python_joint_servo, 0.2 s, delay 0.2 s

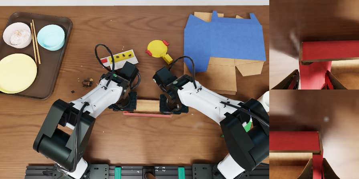R joints 36 103 59 -47 1 38, 241 -87 32, -1 -2 -100, -6 -100 3, 9. L joints -29 101 57 -43 8 -25, 252 89 33, -3 -13 -99, -7 -99 14, 29. Camera 18 52 908, 33 1 -94, 0 -100 -1
right.servo_j([0.633, 1.792, 1.025, -0.826, 0.016, 0.664])
right.gripper.move(0.009)
left.servo_j([-0.511, 1.763, 0.987, -0.753, 0.142, -0.434])
left.gripper.move(0.029)

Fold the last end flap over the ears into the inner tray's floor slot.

right.servo_j([0.632, 1.790, 1.025, -0.815, 0.005, 0.664])
right.gripper.move(0.000)
left.servo_j([-0.525, 1.777, 1.009, -0.763, 0.114, -0.464])
